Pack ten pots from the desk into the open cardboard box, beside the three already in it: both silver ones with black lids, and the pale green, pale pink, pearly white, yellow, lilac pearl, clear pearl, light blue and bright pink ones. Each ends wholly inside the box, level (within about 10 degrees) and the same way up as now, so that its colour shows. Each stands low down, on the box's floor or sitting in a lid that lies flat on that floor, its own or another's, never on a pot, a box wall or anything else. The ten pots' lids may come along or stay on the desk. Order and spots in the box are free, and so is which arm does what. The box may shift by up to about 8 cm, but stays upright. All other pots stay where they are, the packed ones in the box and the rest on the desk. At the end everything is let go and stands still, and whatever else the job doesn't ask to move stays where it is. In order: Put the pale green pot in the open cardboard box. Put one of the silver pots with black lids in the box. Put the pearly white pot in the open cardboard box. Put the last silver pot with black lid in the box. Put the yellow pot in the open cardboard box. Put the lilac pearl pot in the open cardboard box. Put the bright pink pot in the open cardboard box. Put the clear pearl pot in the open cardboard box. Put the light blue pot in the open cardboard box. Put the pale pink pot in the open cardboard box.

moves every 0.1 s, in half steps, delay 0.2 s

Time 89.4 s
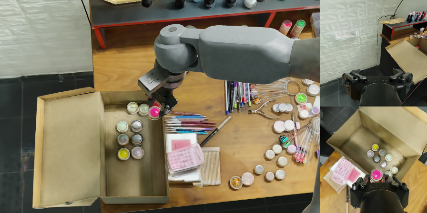C571 R495763333482597484433500574036e587653324 L362734279522559578596501472102e410703160

R470510452500494500500
R470514454498494500500
R462520450500496500500
R457526437500494502500
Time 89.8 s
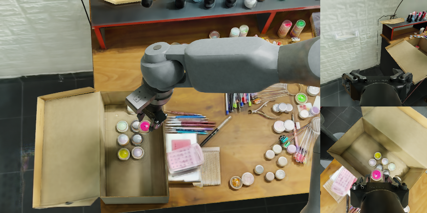C571 R489765325483597483431500572036e582654324 L362734279522559578596501472102e410703160

R472518454
R473524459498496500500
R465532455500496500500
R462540444498494500500
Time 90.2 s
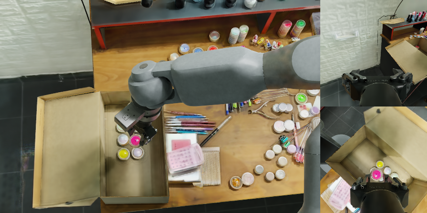C571 R482770314483597483429500570036e575658326 L362734279522559578596501472102e410703160

R477528460
R480538471
R478552472
R480562464500498500500
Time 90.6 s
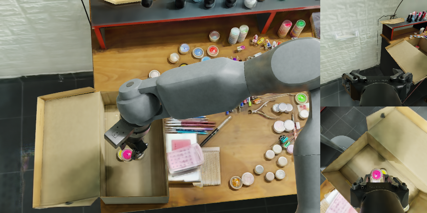C571 R477776308483597482427500569036e569663327 L362734279522559578596501472102e410703160

R487542478
R494538490
R498538501
R502540499
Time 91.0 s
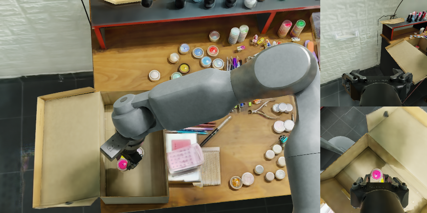C571 R474787303483597482427500568036e564670327 L362734279522559578596501472102e410703160

R498530500
R497524497
R497520497
R499516498
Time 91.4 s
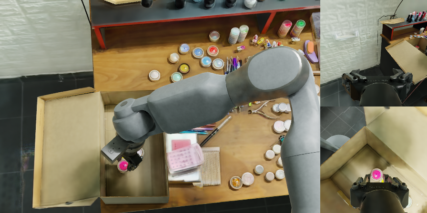C571 R474793303483597482427500568036e563673328 L362734279522559578596501472102e410703160

R498514500
R498512500
R498512500
R498512500
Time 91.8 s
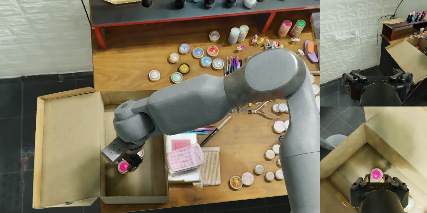C571 R474795303483597482427500568036e562675328 L362734279522559578596501472102e410703160

R496510499
R497504497e490496498
Re492494498
hold
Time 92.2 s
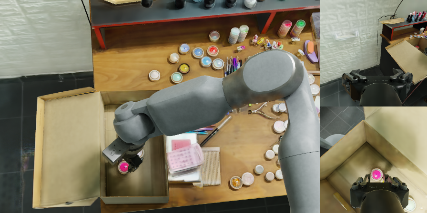C571 R474797303483597482427500568036e562676327 L362734279522559578596501472102e410703160

hold
hold
R498498500500498500514
R500496500500498500513
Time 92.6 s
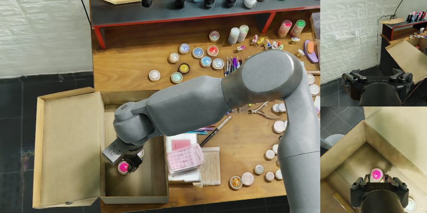C571 R474797303483597482427500568038e561675327 L362734279522559578596501472102e410703160

R500470502500500500510
R501444502
R507412512
R516398520
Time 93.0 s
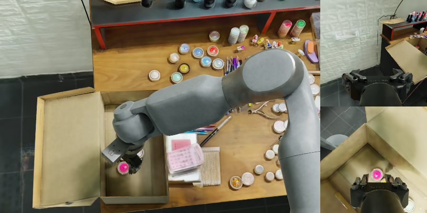C571 R474789302483597481426500567048e564669327 L362734279522559578596501472102e410703160

R533400545502510500500
R547412560502518500500
R553438562500520498500
R547458554500518500500
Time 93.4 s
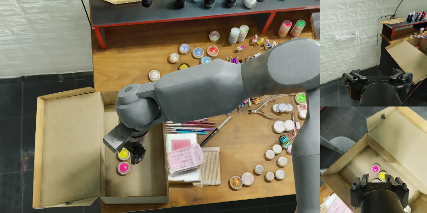C571 R480772310482597482430500572048e572660326 L362734279522559578596501472102e410703160

R544468549500516500500
R533480536500512498500e526466488
R533484536500514498500e520464486
R542484549500516500500
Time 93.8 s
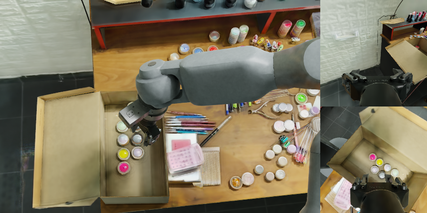C571 R488765319480597484438500579048e584654324 L362734279522559578596501472102e410703160

R550482559500518500500
R534488539500512500500
R532492538500514500500e518474486
R542496547500518500500e520470484
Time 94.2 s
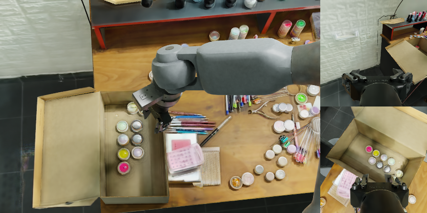C571 R496762329479597487447500585048e590649321 L362734279522559578596501472102e410703160

R553494564502520499500
R535496543500514500500
R534498541500516500500
R542502547500518500500e515482487
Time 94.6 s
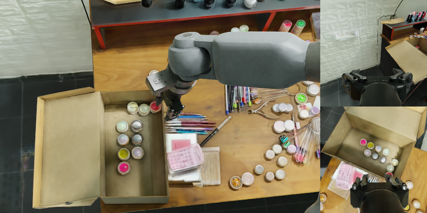C571 R504762337478597490456500590048e594645319 L362734279522559578596501472102e410703160

R552504559500522500500e516480485
R537500544500516500500
R535502543500516500500
R541506551500518500500
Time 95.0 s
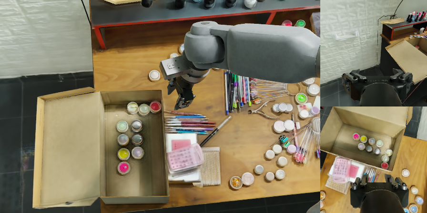C571 R512762347477597492468500595048e598644318 L362734279522559578596501472102e410703160

R552508559500522500500e512494493
R536508537498516500500e499486494
R535506541500514498500
R539510550500518500500
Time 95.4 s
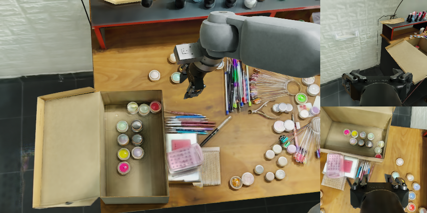C571 R520764355476597494479501598048e601644317 L362734279522559578596501472102e410703160

R550514559500522500500
R538512540500516500500
R536514537500516500500e498498500
R543520545500518500500e495500503
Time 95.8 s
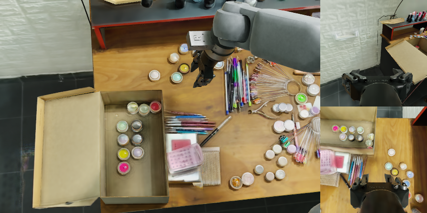C571 R527765365475597498490500599048e602645317 L362734279522559578596501472102e410703160

R552522558500518498500
R534514539500514500500
R534520537500514500500
R539526544500516500500
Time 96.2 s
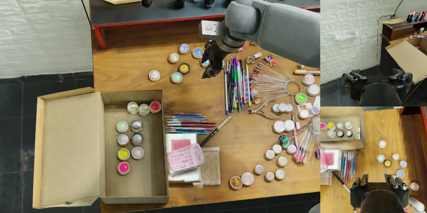C571 R535769373475597500501500600049e602646317 L362734279522559578596501472102e410703160

R549534553500518500500
R534524537498512500500e492514508
R530530532498512500500e488516509
R530538538500512500500
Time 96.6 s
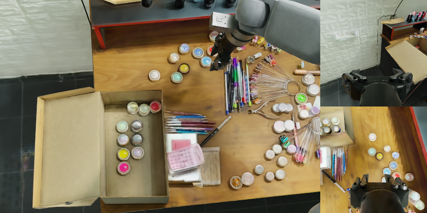C571 R542774382475597503512500599049e603652319 L362734279522559578596501472102e410703160

R536546537500512500500
R530536530500512500500
R518532519500508500500
R512532511
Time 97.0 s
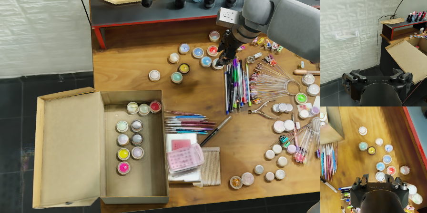C571 R548781389476597505519500598049e602656321 L362734279522559578596501472102e410703160

R505532505500504500500
R503524505
R502520500
R501516502
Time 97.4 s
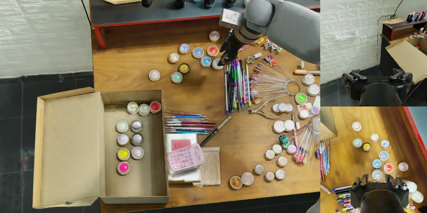C571 R549786390476597505521500598049e601660322 L362734279522559578596501472102e410703160

R501514502500502502500
R501512504
R500512502e487502503
R500512502500502500500e486502505
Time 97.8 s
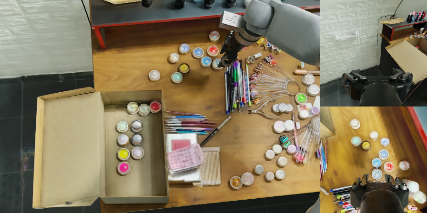C571 R550789390475597505522500598049e600661323 L362734279522559578596501472102e410703160

R503508503
R503502503
hold
hold
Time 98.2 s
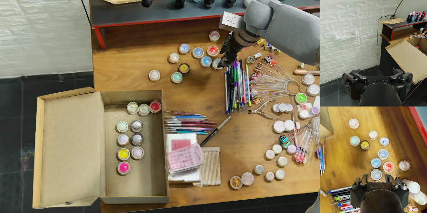C571 R550790391476597506522500597049e599662323 L362734279522559578596501472102e410703160

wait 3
R500514498
R502522499
R500522498
R498516501
R495512503
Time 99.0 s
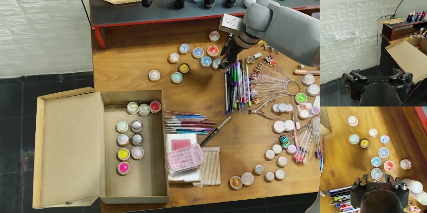C571 R550794390476597505523500597049e599664324 L362734279522559578596501472102e410703160

R496512501
R496510501
R496510501
R493510503
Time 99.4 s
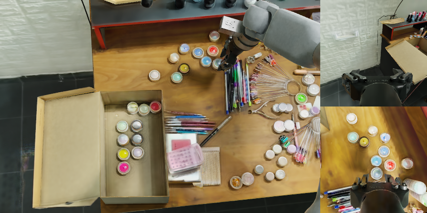C571 R551796390476597505523500597049e599666324 L362734279522559578596501472102e410703160

R493506503
R493502503
R495498503
R494498501
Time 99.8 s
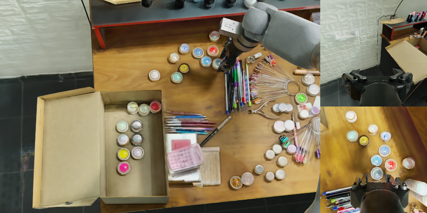C571 R551798391476597505523500597049e598667325 L362734279522559578596501472102e410703160

R494498501
R494498501
R496498501
hold
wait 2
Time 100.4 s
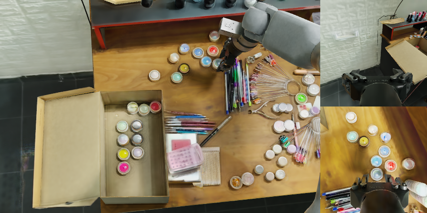C571 R550798391476597506523500597049e598667325 L362734279522559578596501472102e410703160

R500500500500500500494
R500500500500500500494
R500500500500500500488
R500500500500500500488
R500500500500500500488
R500500500500500500488
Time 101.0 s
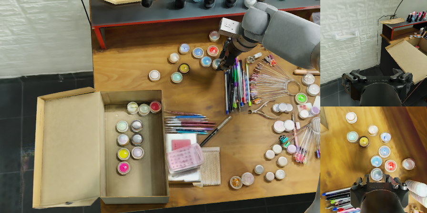C571 R550798391476597506523500597038e598667325 L362734279522559578596501472102e410703160

R500500500500500500494
R500500500500500500494
R500474500500500500494
R500450500500500500504
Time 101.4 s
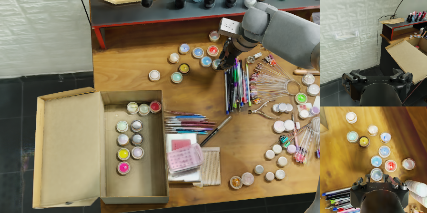C571 R550798391476597506523500597037e598665324 L362734279522559578596501472102e410703160

R493422488500494500500
R484412472499488498500
R467418449499482498500
R456428434500478498500
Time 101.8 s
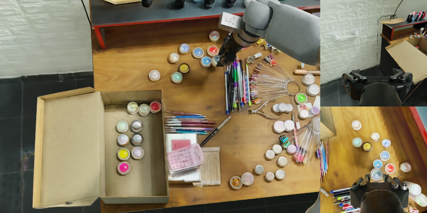C571 R547784388475597504518501598037e600658322 L362734279522559578596501472102e410703160

R473462450498486500500
R494486482
R507502497
R508502500
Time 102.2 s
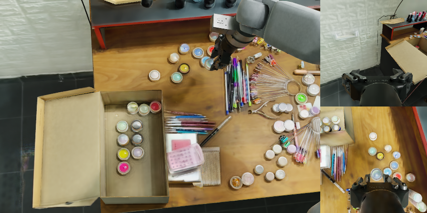C571 R540775380474597502508501600037e600649319 L362734279522559578596501472102e410703160

R508502500
R508502500
R506502499
hold
hold
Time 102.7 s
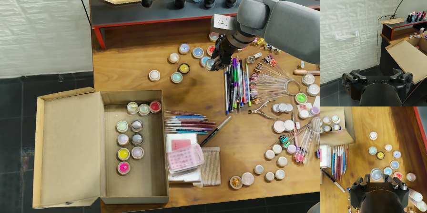C571 R541775379475597501508501600037e601648319 L362734279522559578596501472102e410703160

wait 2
R485486478500494498500
R467474457500486498500
R464474463502486500500
R463476458501484502500
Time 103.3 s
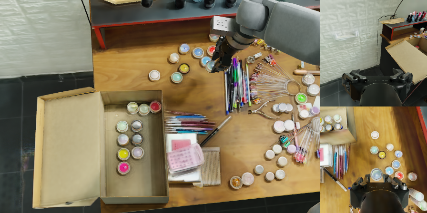C571 R538772375476597500503501600037e601646318 L362734279522559578596501472102e410703160

R461476450500482502500
R450472443500480502500
R448476442501478502500
R448478441501478502500
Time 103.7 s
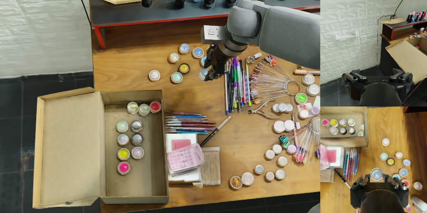C571 R533768366476597498494501600037e599641316 L362734279522559578596501472102e410703160

R448480441500478502500
R466486463500486500500
R466488463500484500500
R460488452501480502500
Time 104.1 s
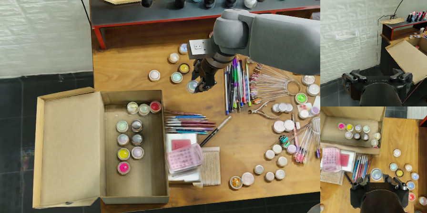C571 R524765355477597494480501598037e596637314 L362734279522559578596501472102e410703160

R447486438500476502500
R466490461500486502500
R466492461500486502500
R460492452501482502500
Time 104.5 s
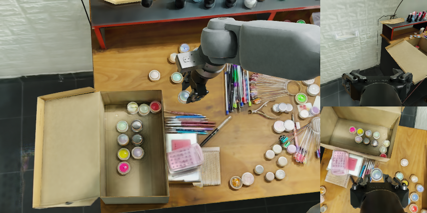C571 R518763347477597492469501595037e593635314 L362734279522559578596501472102e410703160

R447490438501476502500
R447492436500476502500e482502506
R449494439500478500500e484508508
R452498435498480500500
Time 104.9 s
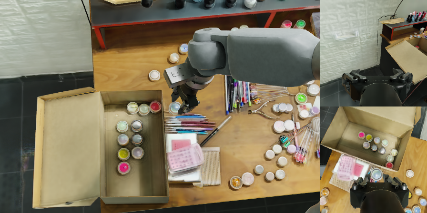C571 R510762337478597490457500590037e590633314 L362734279522559578596501472102e410703160

R469498458500486502500
R470502460500488502500
R461504450500484500500
R450506435500480500500e470518514
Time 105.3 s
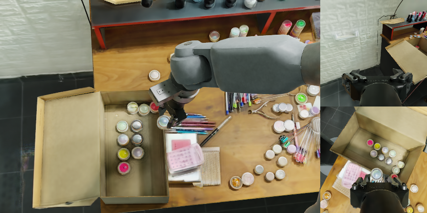C571 R502762326480597487447500585037e585635316 L362734279522559578596501472102e410703160

R451514437500480500500e473528518
R453522438498482501500
R455524438498482501500
R461538446500484500500
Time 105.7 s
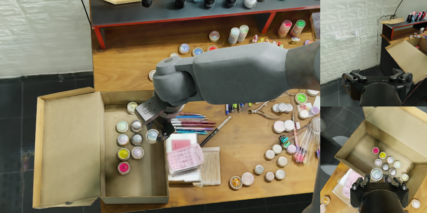C571 R493765315482597484436500577037e578638318 L362734279522559578596501472102e410703160

R464550452500484500500
R469556456498486500500e469562528
R474560469498490501500e482574531
R481568475498494501500
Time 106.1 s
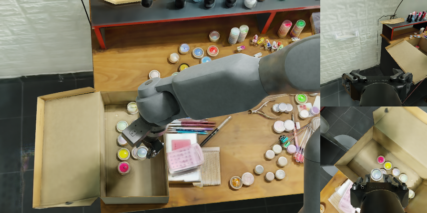C571 R488773307484597484429500570037e571645321 L362734279522559578596501472102e410703160

R488566483
R495544488498496500500e494550515
R497536495e505550514
R492534498
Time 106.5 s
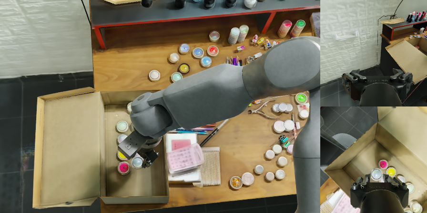C571 R486786304484597482426501567037e567657325 L362734279522559578596501472102e410703160

R495532497
R499528498
R497522497e508534508
R497518497e511536507
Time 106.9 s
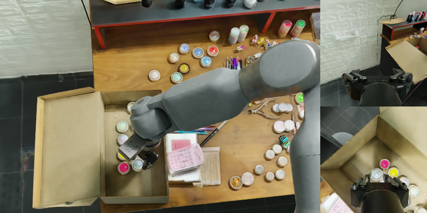C571 R485792304484597482426501567037e568664327 L362734279522559578596501472102e410703160

R495514495
R497512497
R496512499
R498512500
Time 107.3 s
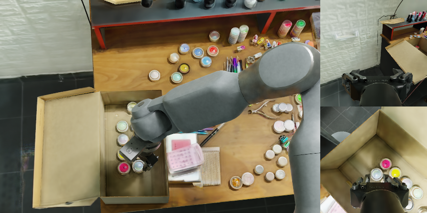C571 R485795303484597481426501567037e568668328 L362734279522559578596501472102e410703160

R496512499e505522503
R496508499e507518504
R497502497
hold
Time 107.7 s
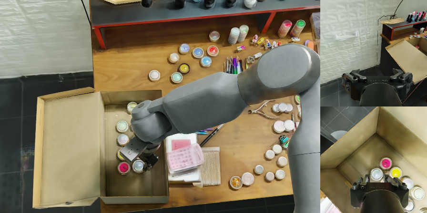C571 R485797304484597482426501567037e568670328 L362734279522559578596501472102e410703160

hold
R497500497
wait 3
R498498500500500500514
R500496500500500500512
R500468500500500500509
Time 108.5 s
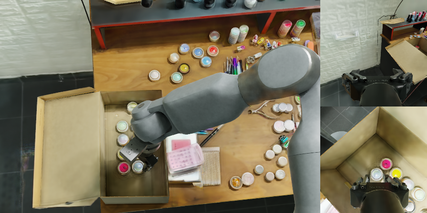C571 R485797303484597481426501567040e569670328 L362734279522559578596501472102e410703160

R500442500
R500410508501502502500
R506392510
R516392528502518500500
